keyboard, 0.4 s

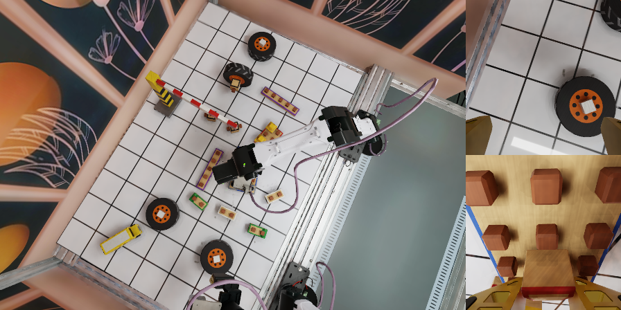R 54 879 148, 6 97 25, -98 1 22, 31. L -61 741 -255, -56 83 10, 18 0 98, 78. Camera 924, 0 98 18, 100 0 0

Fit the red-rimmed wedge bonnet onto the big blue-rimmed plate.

R> a6 r21 w5 i2 j3 x10
